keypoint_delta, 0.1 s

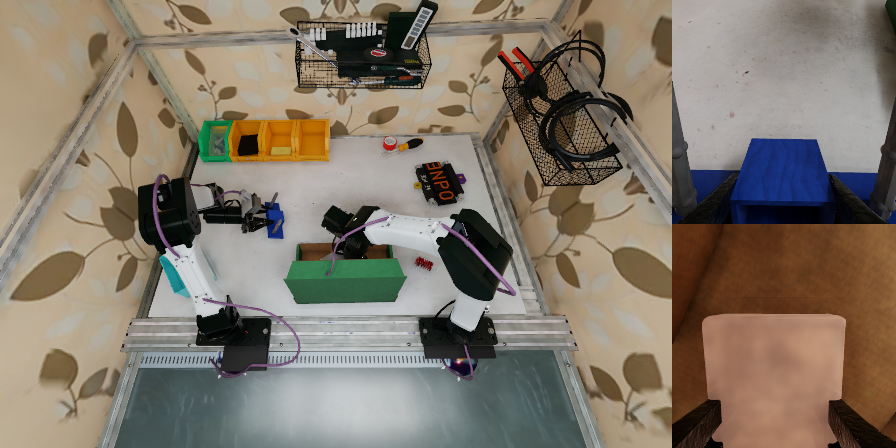R 5 785 277, -19 97 -16, -50 4 86, 42. L -249 796 476, 89 42 20, 21 0 -98, 44. Camera 840, -3 87 49, 100 4 0

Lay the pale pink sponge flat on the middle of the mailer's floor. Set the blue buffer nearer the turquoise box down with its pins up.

R497536504492502507497499495 L504506495505488503507491492
